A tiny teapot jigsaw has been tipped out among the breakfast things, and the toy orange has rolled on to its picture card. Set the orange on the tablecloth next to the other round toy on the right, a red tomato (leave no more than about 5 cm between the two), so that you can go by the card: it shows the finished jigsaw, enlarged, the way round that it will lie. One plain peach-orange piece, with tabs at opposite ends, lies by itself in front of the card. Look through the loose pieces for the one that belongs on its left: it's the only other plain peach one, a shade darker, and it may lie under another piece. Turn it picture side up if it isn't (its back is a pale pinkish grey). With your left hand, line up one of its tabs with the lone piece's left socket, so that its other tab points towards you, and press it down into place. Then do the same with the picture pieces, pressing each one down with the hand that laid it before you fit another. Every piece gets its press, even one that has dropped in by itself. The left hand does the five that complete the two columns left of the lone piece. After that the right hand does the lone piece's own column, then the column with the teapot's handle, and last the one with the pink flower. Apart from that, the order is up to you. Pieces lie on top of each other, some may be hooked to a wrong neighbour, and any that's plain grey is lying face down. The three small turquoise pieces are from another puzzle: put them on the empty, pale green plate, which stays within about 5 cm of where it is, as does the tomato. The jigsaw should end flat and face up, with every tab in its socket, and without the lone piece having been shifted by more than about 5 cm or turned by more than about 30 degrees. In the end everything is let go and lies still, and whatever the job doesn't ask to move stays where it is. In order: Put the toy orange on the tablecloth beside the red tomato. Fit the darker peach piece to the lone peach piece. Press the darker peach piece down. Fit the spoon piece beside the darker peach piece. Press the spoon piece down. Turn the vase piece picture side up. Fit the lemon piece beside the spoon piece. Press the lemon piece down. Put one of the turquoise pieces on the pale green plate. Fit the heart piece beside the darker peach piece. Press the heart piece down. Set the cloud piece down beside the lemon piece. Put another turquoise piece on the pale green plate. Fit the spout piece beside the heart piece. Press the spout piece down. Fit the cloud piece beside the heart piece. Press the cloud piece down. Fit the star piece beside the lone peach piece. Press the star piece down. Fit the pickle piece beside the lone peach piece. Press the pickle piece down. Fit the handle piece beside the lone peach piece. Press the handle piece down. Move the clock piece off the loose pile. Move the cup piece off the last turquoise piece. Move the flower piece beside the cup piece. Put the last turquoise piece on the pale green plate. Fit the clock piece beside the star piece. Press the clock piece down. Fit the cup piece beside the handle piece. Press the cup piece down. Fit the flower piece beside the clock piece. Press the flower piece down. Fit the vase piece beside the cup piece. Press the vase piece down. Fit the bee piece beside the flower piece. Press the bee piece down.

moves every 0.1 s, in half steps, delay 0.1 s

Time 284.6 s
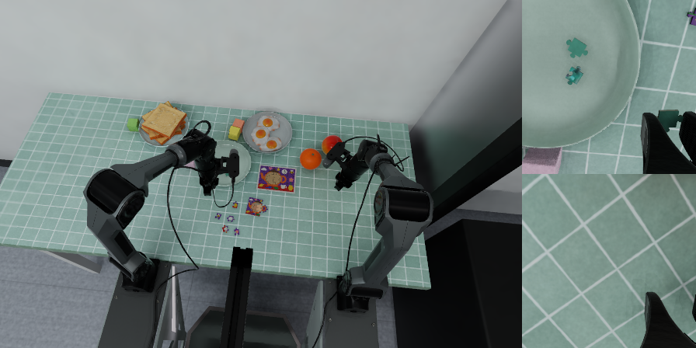C563 R572742369491599511566498575029 L466733362501600501503501400020

L498512597496388498500
L497520589496398498500
L498528581496406500500
L496538565496426500500
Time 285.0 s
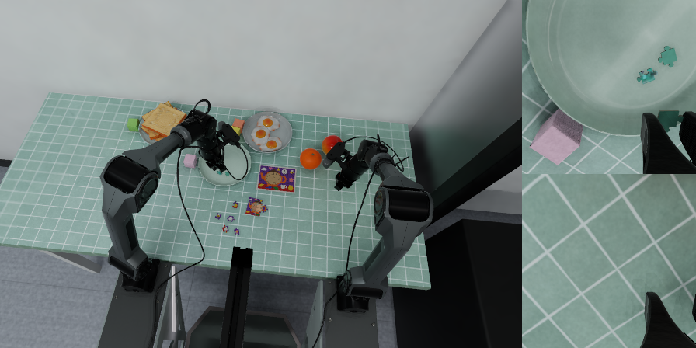C563 R572742369491599511566498575029 L466733380501600501564500423020

L497546553496438500500
L497564530498462500500
L498580516498480500500
L501568510500492500500
